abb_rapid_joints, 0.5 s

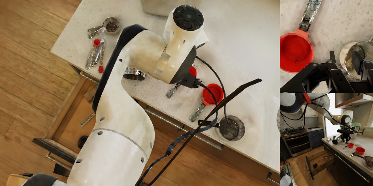R joints -29 33 14 -86 -7 119 -9, 670 -214 38, 0 1 -100, 10 99 1, 30. Camera 384 -175 884, 19 4 -98, 23 -97 1
MoveAbsJ [-29.1,33.4,13.8,-86.1,-7.0,119.0,-8.7], vmax, fine, tool0;
g_MoveTo 29.5;

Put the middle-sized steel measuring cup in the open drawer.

MoveAbsJ [-28.9,32.6,13.6,-87.4,-7.9,120.1,-7.9], vmax, fine, tool0;
g_MoveTo 30.1;
